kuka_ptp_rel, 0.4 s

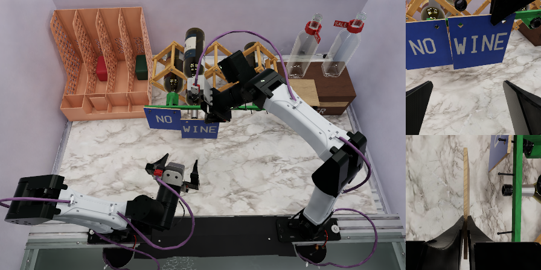R joints 39 102 104 -56 -33 -39, 281 26 232, 2 73 -68, 100 -1 2, 4. L joints -94 58 13 68 -78 22, 160 100 208, 97 -24 8, -24 -97 1, 86. Camera -170 42 941, 49 -1 -87, -1 -100 0

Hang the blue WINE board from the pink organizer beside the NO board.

R: PTP_REL {A1 -0.99, A2 2.48, A3 3.09, A4 -2.03, A5 -0.12, A6 -1.41}
R: GRIP(0.0)
L: PTP_REL {A1 -0.15, A2 0.06, A3 -0.03, A4 0.36, A5 -0.12, A6 0.28}
L: GRIP(85.7)
